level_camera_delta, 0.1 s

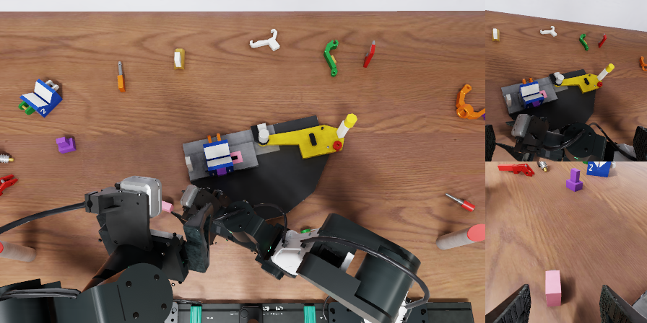R -124 830 188, -85 32 41, 43 -2 90, 47. L -87 530 116, 35 52 78, 93 -30 -21, 92. Camera 908, 0 95 32, 100 0 0

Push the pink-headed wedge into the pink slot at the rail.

R498517496499491497499 L500500500500500500501
